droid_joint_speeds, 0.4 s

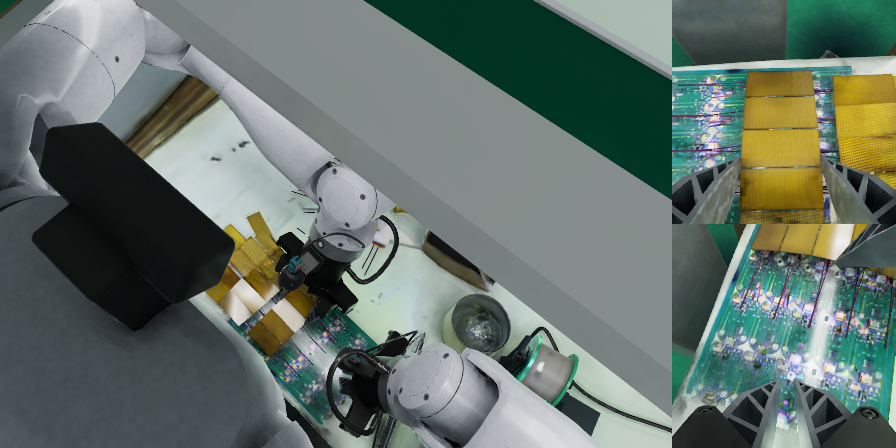R joints -12 -25 -42 -130 27 23 19, 150 -77 23, -10 49 -87, 98 21 0, 7. L joints 11 -66 26 -102 -6 -22 -70, 178 42 34, -50 4 -86, 8 100 0, 50. Camera 40 -156 815, 32 29 -90, 66 -75 0

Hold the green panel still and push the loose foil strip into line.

[0.00, 0.00, 0.00, 0.00, 0.00, 0.00, 0.00, 0.92, -0.03, -0.11, 0.06, 0.02, 0.02, -0.06, 0.01, 0.53]
